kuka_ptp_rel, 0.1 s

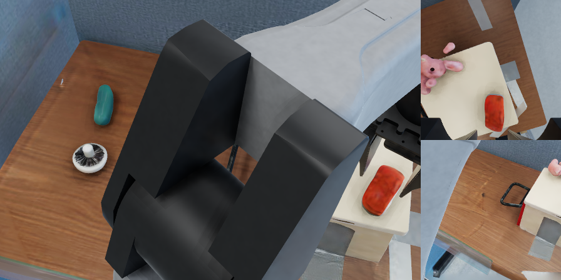R joints -33 113 106 -73 -3 -12, 311 -205 153, 17 -5 -98, -36 -93 -1, 42. Camera -11 -97 610, 58 14 -81, 23 -97 0

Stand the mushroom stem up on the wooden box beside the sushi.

PTP_REL {A1 2.88, A2 -2.48, A3 -3.43, A4 1.10, A5 0.26, A6 0.88}
GRIP(62.9)
